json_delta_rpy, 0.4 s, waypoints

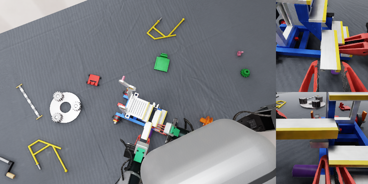R 243 -23 44, 72 65 -26, 67 -74 1, 8. L 213 46 90, 60 -62 -51, -71 -70 1, 26. Camera 217 68 923, 21 -10 -97, -44 -90 0

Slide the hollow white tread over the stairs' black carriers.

{"right": {"position": {"x": 0.2, "y": 0.1, "z": 0.0}, "rotation": {"roll": -0.2, "pitch": 0.0, "yaw": 0.6}, "grip": 0.00}, "left": {"position": {"x": 5.0, "y": 2.4, "z": -1.3}, "rotation": {"roll": -0.2, "pitch": -0.6, "yaw": -2.4}, "grip": 0.00}}
